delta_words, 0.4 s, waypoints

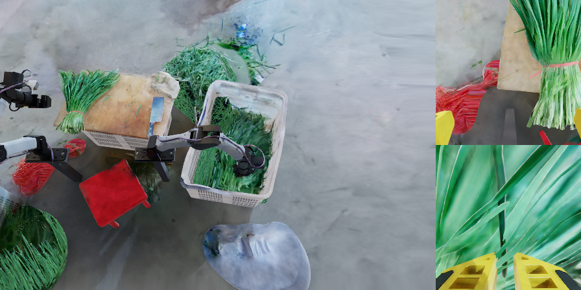R 127 1472 547, 1 100 -6, 99 0 14, 12. L -886 1138 801, 1 91 41, 100 0 0, 94. Camera 1703, 0 89 45, 100 0 0

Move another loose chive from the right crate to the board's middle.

R up 3 tipleft 1 close 9 L right 0 tipaway 0 open 1
